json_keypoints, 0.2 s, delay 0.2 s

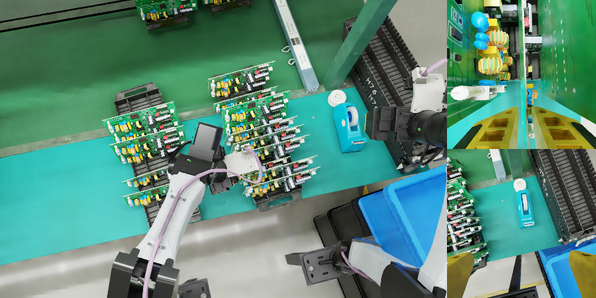R 252 -335 309, 46 -10 -88, -23 -97 0, 94. L 279 -2 92, 6 -49 -87, -100 -5 -4, 13. Camera 80 71 939, 30 -7 -95, -23 -97 0
{"right": {"points": [196.0, -322.4, 414.1, 264.5, -279.3, 308.7, 238.5, -390.7, 308.3]}, "left": {"points": [271.0, 57.4, 196.4, 262.2, -2.7, 91.6, 295.0, -1.0, 93.1]}}

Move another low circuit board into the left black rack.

{"right": {"points": [196.0, -322.4, 414.1, 264.6, -279.2, 308.8, 238.5, -390.6, 308.2]}, "left": {"points": [275.2, 53.8, 189.0, 266.1, -5.8, 83.9, 299.2, -3.9, 85.2]}}
